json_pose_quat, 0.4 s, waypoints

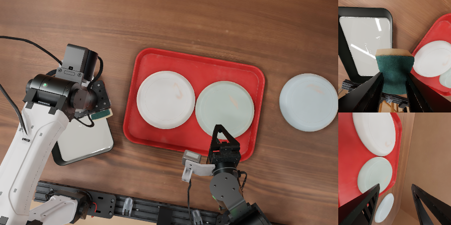R 263 -94 143, 81 22 -54, 53 10 84, 66. L 295 235 133, 4 0 -100, 48 -88 2, 40. Camera 260 31 842, 6 1 -100, 18 -98 0
{"right": {"position": [0.263, -0.094, 0.143], "rotation": [0.284, 0.547, 0.684, 0.390], "gripper": 0.066}, "left": {"position": [0.295, 0.235, 0.133], "rotation": [0.005, 0.968, 0.249, 0.018], "gripper": 0.040}}

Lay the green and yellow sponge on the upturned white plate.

{"right": {"position": [0.275, -0.190, 0.161], "rotation": [0.335, 0.543, 0.657, 0.403]}, "left": {"position": [0.331, 0.113, 0.126], "rotation": [0.001, 0.962, 0.274, 0.000], "gripper": 0.035}}
